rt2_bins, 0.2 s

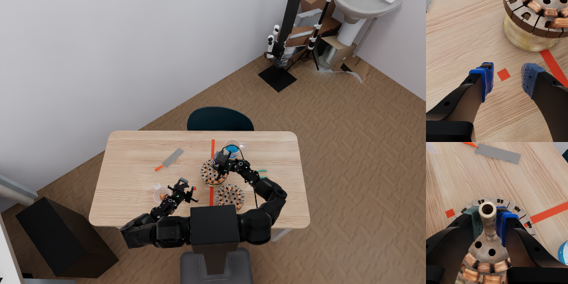R 368 -12 174, 40 71 -58, 88 -48 1, 13. L 279 119 114, 69 -39 -61, -50 -86 -1, 30. Camera -161 -8 1370, 48 -1 -88, -6 -100 -2

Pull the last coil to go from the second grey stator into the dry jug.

0 128 128 128 128 127 128 255 132 107 126 128 126 134 173
